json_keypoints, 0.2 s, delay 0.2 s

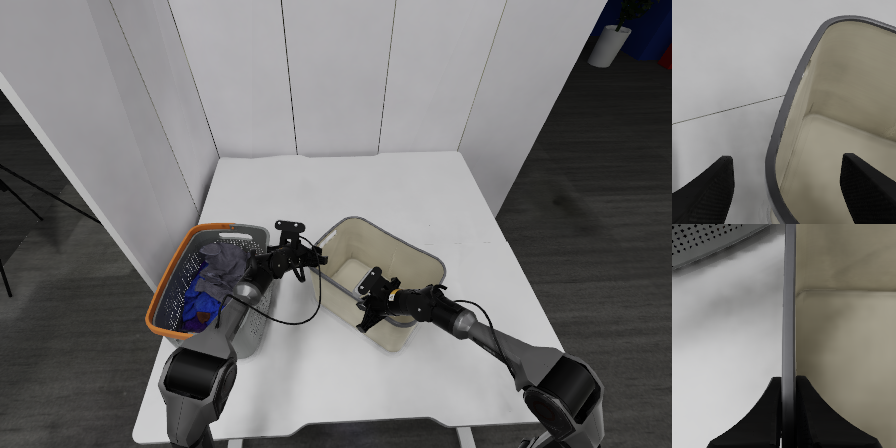R 357 -19 196, 43 49 -76, 77 -64 2, 6. L 505 122 242, 69 -37 -63, -37 -92 14, 60. Camera -73 72 968, 68 -3 -73, -5 -100 0
{"right": {"points": [305.9, -78.2, 287.1, 347.5, -11.1, 195.8, 367.4, -27.6, 196.4]}, "left": {"points": [422.8, 165.7, 317.6, 490.6, 84.7, 247.9, 520.0, 158.4, 236.9]}}

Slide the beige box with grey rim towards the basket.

{"right": {"points": [301.4, -79.0, 281.0, 329.6, -4.9, 187.3, 368.4, -37.1, 187.1]}, "left": {"points": [422.7, 165.5, 317.8, 490.9, 85.5, 248.0, 519.5, 157.2, 237.3]}}
